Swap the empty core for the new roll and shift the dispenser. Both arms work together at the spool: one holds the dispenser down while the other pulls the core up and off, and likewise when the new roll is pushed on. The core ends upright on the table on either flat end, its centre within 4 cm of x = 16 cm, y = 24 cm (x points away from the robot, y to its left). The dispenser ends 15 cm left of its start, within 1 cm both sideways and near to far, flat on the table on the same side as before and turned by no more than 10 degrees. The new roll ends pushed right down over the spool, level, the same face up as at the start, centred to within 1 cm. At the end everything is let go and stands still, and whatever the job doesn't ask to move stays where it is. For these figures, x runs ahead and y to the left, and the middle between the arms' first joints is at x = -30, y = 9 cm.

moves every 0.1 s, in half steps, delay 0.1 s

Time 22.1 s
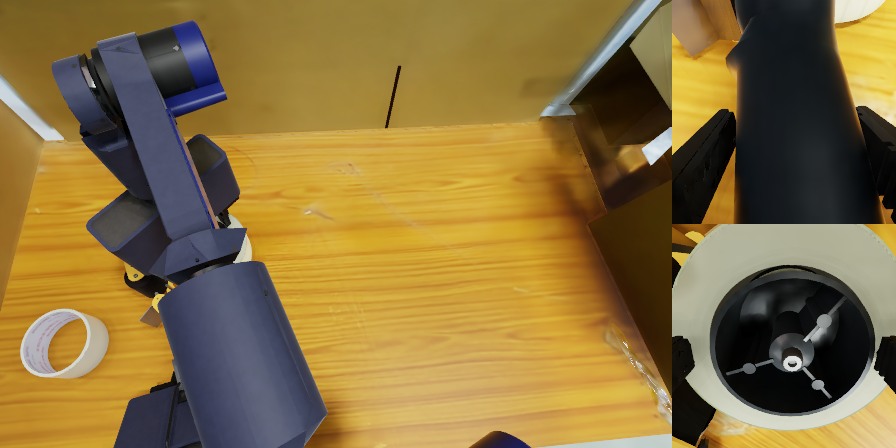C566 R456631299500600500565500576081e505562227 L459639264480570569596499528047e387579210

R500506500
R500506500
hold
R500504500
R500508500e510498507
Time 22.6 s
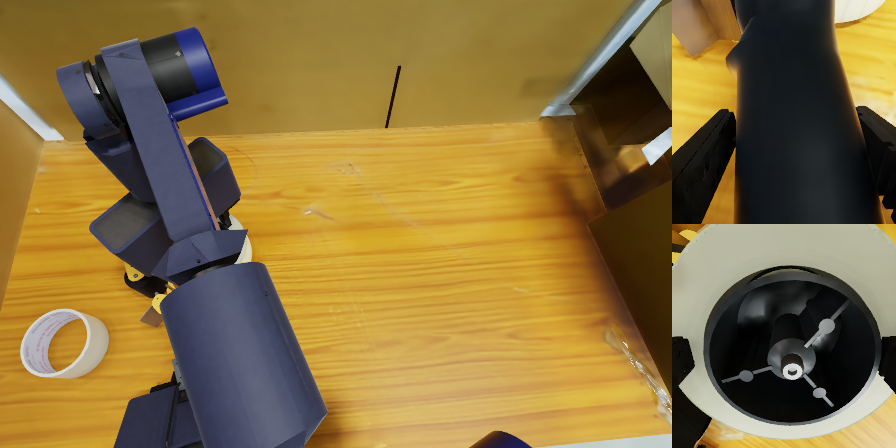C566 R456631299500600500565500576081e505562227 L459639264480570569596499528047e387579210

R500506502e509498509
R500500500
R500500500
R502500500
hold
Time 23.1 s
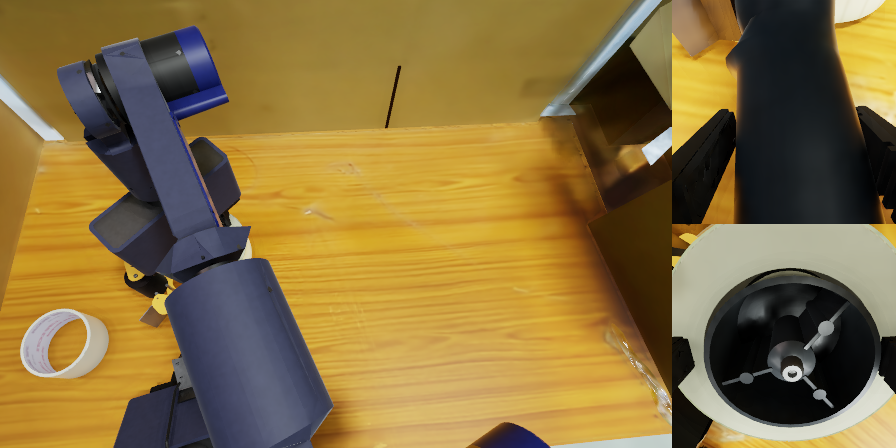C566 R455631299499600500566500575081e506562228 L459639264480570569596499528047e387579210

hold
R502486500 L500498500500500500528
R500470500 L500500500500500500528
R502446500 L500500500500500500522
R506426500 L500500500500500500505
